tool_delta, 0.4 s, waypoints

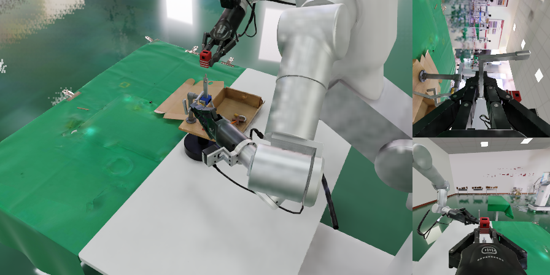R 4 642 1050, -42 36 -83, -89 3 46, 30. L -32 717 901, -57 2 82, -4 -100 -1, 7. Camera 1033, 0 68 73, 100 0 0

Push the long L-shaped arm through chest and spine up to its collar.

R489500504501501497486 L486502505499500501493
